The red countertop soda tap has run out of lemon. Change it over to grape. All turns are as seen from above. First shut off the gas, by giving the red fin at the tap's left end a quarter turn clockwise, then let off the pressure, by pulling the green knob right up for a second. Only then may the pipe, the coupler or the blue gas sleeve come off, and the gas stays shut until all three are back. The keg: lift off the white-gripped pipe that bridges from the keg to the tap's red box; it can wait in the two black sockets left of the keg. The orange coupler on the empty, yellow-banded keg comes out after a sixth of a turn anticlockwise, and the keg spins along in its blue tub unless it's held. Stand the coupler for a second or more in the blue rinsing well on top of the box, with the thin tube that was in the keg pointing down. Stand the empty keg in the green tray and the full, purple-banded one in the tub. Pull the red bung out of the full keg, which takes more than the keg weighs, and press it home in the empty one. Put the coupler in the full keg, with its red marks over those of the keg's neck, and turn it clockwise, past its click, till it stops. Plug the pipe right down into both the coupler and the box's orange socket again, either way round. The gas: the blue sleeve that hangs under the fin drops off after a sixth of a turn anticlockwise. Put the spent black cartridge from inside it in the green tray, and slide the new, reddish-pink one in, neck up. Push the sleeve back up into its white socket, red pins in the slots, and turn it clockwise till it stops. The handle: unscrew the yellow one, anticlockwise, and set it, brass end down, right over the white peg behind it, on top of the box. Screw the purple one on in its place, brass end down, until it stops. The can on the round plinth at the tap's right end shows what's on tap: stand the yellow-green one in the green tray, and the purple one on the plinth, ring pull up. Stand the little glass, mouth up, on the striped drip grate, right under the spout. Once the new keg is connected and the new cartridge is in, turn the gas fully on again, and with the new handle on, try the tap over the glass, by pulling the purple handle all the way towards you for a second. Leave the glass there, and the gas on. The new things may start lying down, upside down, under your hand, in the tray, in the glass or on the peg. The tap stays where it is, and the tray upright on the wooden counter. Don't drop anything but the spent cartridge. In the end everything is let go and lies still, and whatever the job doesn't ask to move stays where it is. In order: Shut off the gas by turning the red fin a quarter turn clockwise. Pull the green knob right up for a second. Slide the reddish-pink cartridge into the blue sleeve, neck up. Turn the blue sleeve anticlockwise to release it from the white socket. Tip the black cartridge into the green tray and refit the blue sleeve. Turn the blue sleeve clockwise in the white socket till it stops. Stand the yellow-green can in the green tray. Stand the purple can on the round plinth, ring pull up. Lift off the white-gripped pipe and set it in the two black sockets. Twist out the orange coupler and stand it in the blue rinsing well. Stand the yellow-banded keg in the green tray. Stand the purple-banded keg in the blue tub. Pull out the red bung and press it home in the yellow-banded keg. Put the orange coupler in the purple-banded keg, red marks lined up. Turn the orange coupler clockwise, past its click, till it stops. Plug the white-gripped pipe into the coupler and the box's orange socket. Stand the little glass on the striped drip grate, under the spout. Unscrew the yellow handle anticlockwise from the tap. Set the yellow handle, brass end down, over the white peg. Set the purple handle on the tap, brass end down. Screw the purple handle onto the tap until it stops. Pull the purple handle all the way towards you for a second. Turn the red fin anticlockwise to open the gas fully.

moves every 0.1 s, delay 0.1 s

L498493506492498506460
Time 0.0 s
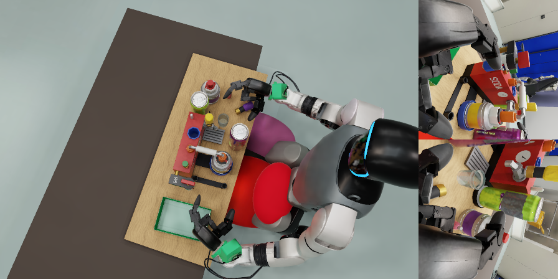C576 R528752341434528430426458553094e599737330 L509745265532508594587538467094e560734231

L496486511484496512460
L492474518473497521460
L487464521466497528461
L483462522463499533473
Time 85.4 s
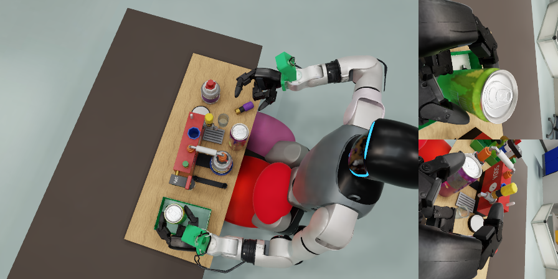C576 R533726338445509417417501556069e612710354 L477752260473527593596500528056e550730231

L497500503
L499500503
L499500503
L499500503
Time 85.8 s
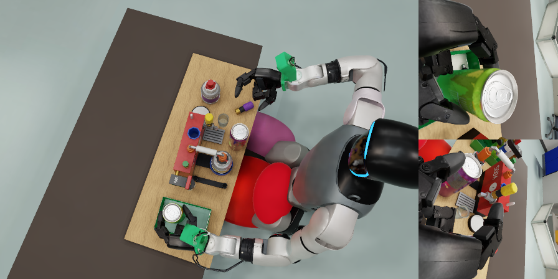C576 R533726338445509417417501556069e612710354 L476752260473526593596500528056e549729232

L499500503
L500500503
hold
hold
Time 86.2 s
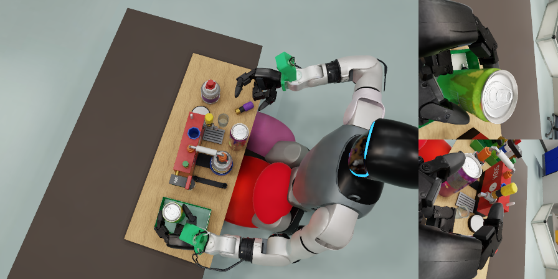C576 R533726338445509417417501556069e612710355 L476752261474526593596500527056e549729232

hold
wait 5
R498501495511495499500 L500500499500500500523
R496501490521490498500 L500500499500500500523
R493504482535483495500 L499500499500500500519
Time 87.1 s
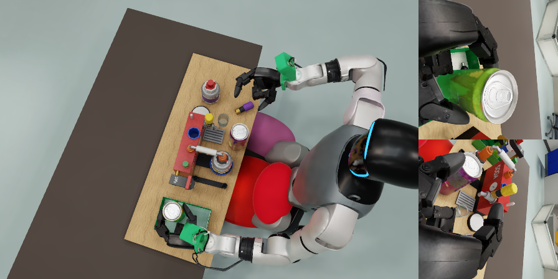C576 R532725336451524416413492548069e608708356 L476751262474526593596501527062e549729232

R491509477542479493500 L500502498500499499512
R492516475547477491500 L503501488500499499509
R493521476549477490500 L506498479500499499507
R497530478549477488500 L508494470500499499506
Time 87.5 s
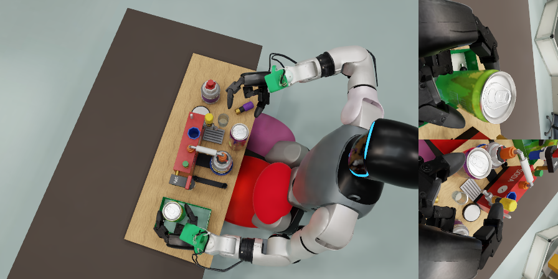C576 R527727326478571433402481511069e597703358 L477751257474527593596501527067e551729229

R498534479549477487500 L509490466501499500506
R500537485542481487500 L521479470503503500505
R500535489536485488500 L532469475506507500505
R502525497521492492500 L540458493509511500505
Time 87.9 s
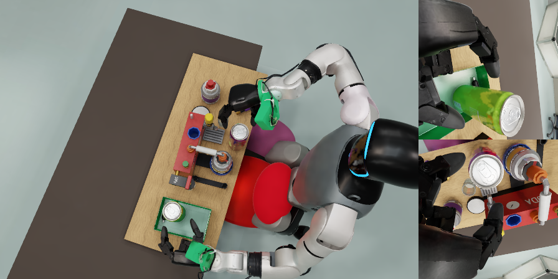C576 R527736320500594467402494482069e585702358 L484747247477526594597499524068e557727222

R502513501510497496500 L541453507511513501505
R501505503503501499500 L541455520511515502505
R499502501 L541460525511516502505
L534471524508514503505
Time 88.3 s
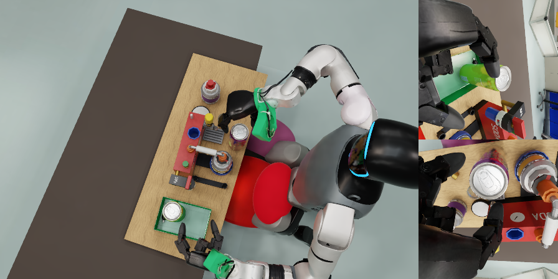C576 R527739320504597475402499480069e581702357 L500731254497513599600499503068e567725215

L528481521506512503505
L515491510503506501500
L507497502
L502501498
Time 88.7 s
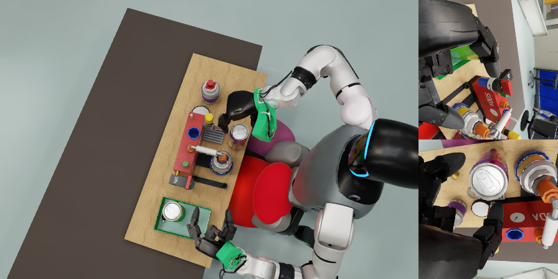C576 R527739320504597475402499480069e581702357 L506727259505509599600502494068e569725214

L501502497
L500502496
L500502496
L500501496
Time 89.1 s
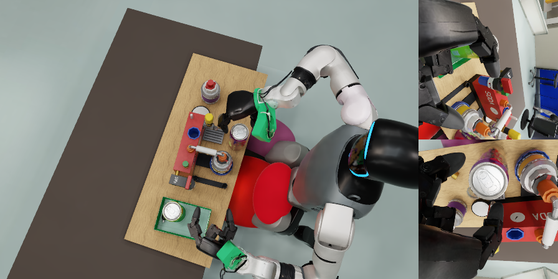C576 R527739320504597476402499480069e581702357 L506727259505509599600501495068e570724214

L499500497
hold
hold
hold
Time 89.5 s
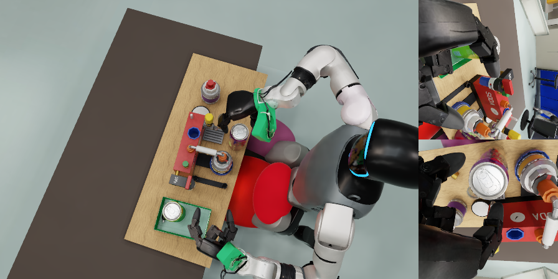C576 R527739320504597476402499480069e581702357 L506727258505509599600500495068e570724214

R500509499
R500518497499499499500
R500515498
R501515498
R501515497
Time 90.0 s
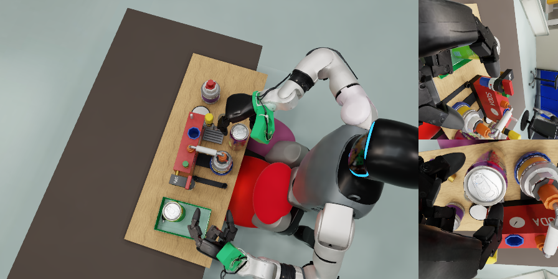C576 R527744319504597475402499480069e581705356 L506727258505509599600500495068e570724214

R502517497
R501511498
R501509498
R501508498
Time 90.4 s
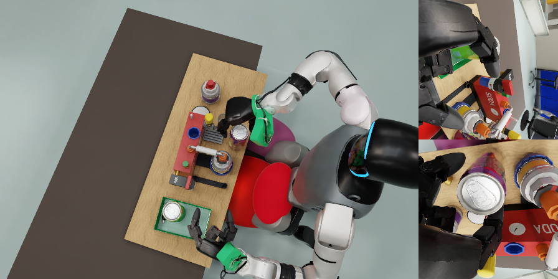C576 R527748318504597475402499480069e581707355 L506727258505509599600500495068e570724214

R502510498
R502510498
R502510497
R502509497
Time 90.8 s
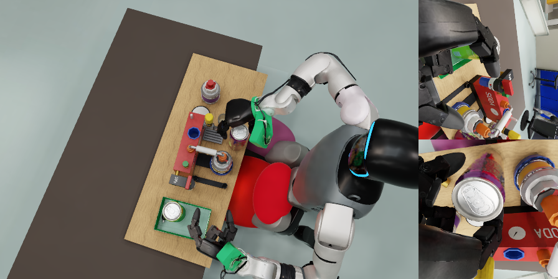C576 R527751318504597475402499480069e580708354 L506727258505509599600500495068e570724214

R502506498
R502504498
R502502499
R502502498
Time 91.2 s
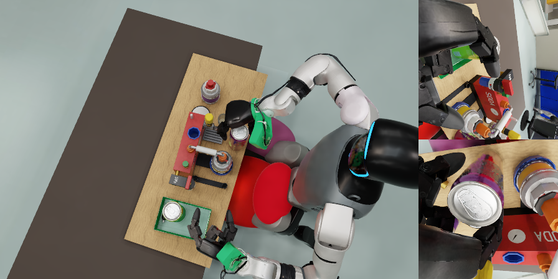C576 R527752318504597475402499480069e580709354 L506727258505509599600500495068e570724214

R502501498
R502502499
R502501499
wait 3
R501500499499499500460
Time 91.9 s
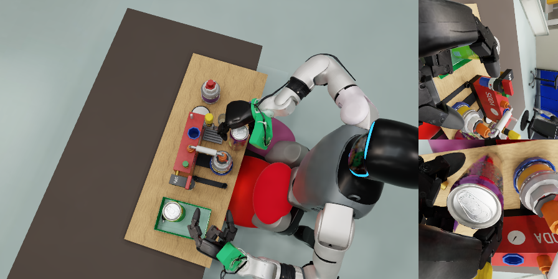C576 R527753318505597475402500479069e581710354 L506727258505509599600500495068e570724214

R501500499499499500460
R501500499499500500460
R500500500500500500460
R500500500500500500460
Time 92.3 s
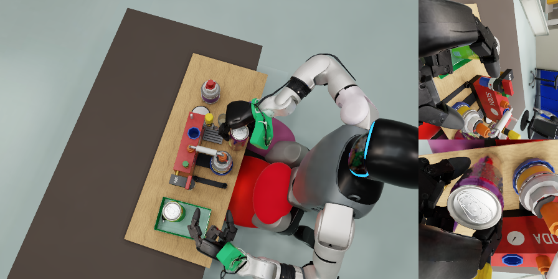C576 R528753317505597475402499479057e581709354 L506727258505509599600500495068e570724214

R500500500500500500460
R502486504499501500490
R503472508
R504455519496504502490
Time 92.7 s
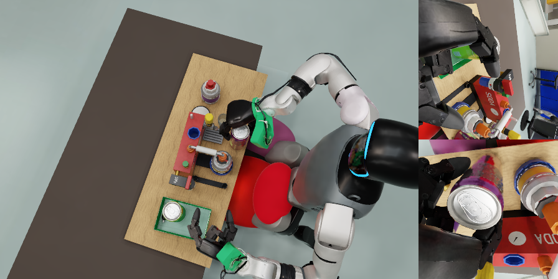C576 R529750319506596474402501480057e583707356 L506727258505509599600500495068e570724214

R503446526495506505490
R488453535497511508490
R473463537500514510490
R455483539501517506490
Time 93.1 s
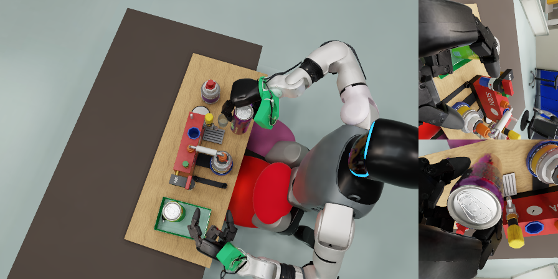C576 R527735330497596472401494491057e586701358 L506727258505509599600500495068e570724214

R446496541503518502490
R446510532502515499490
R452518528502513496490
R460521519501510496490
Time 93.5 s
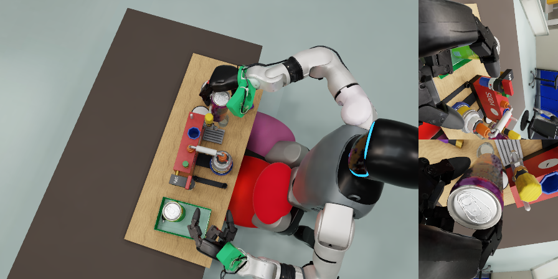C576 R508738339493596473400495508057e575703353 L506727258505509599600500495068e570724214

R465519515502509496490
R473518511502507497490
R477516510502506498490
R487515508501503499490
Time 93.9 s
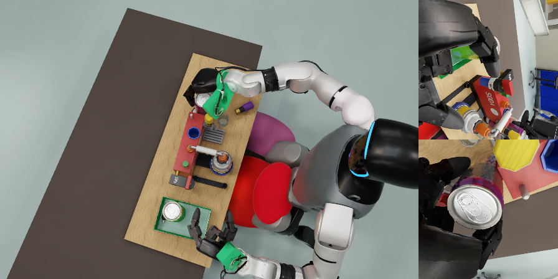C576 R498747341497596473401502516057e564706345 L506727258505509599600500495068e570724214

R493513507
R496505504
R497500503
R499500504
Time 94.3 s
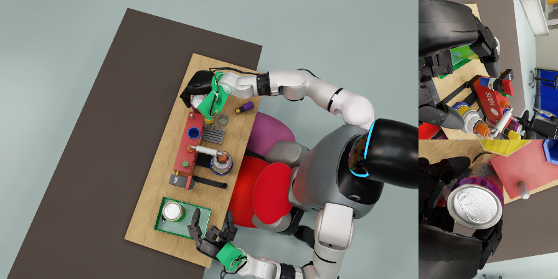C576 R497749341496596472401500516057e562707342 L506727258505509599600500495068e570724214

R500500503
R500500503
R500500503
R500500503
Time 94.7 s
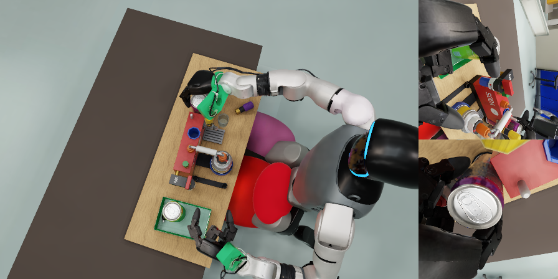C576 R496749342496596473401500516057e562707342 L506727258505509599600500495068e570724214

R500500503
hold
hold
hold
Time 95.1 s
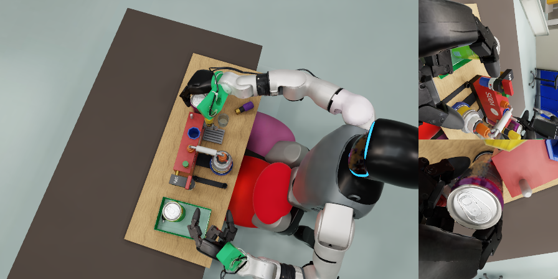C576 R496749343496597474401500517057e562707342 L506727258505509599600500495068e570724214

hold
R500500501501500501490
R499500501502500502490
R499499501
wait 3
